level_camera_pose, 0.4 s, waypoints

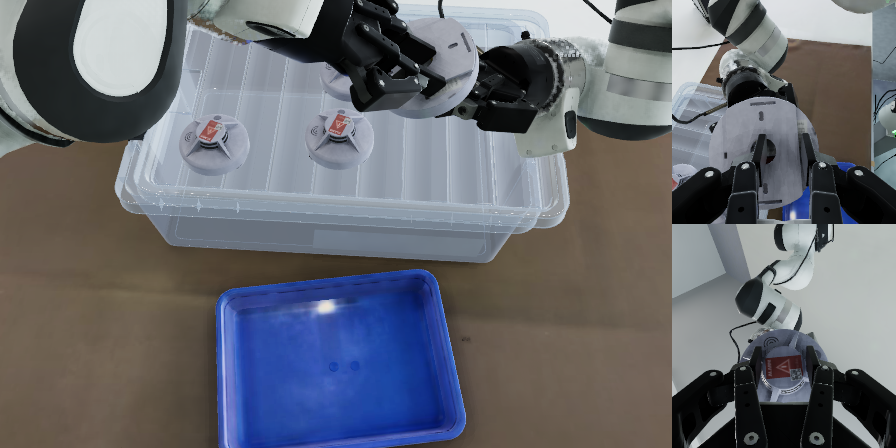R 81 458 406, -74 -45 -50, 60 -11 -79, 45. L 71 405 385, 74 66 16, 16 7 -98, 32. Camera 910, -1 87 50, 100 1 0
R520614351426455450560489421045 L518601346574566516516507402032

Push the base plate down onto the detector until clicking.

R520615352426455450560489421005 L503597343573566516516506401032
